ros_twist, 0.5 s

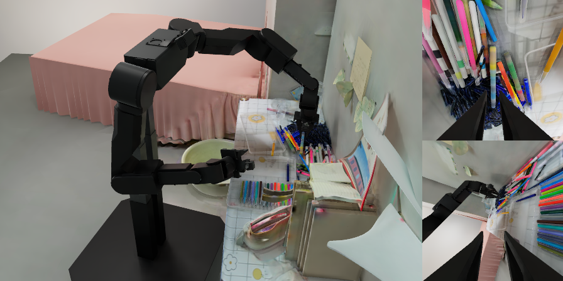R 434 -12 168, 40 90 -14, 29 -27 -92, 35. L 597 351 70, -1 0 -100, -100 -9 1, 21. Base. Camera 717 -1202 1067, -27 78 -56, 94 33 0

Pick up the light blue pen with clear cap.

right_twist: {linear: {x: 0.000, y: 0.000, z: 0.000}, angular: {x: 0.00, y: 0.00, z: 0.00}}
right_gripper: {position: 0.035}
left_twist: {linear: {x: -0.002, y: 0.003, z: -0.023}, angular: {x: 0.00, y: -0.01, z: 0.01}}
left_gripper: {position: 0.022}
cmd_vel: {linear: {x: 0.000, y: 0.000}, angular: {z: 0.000}}
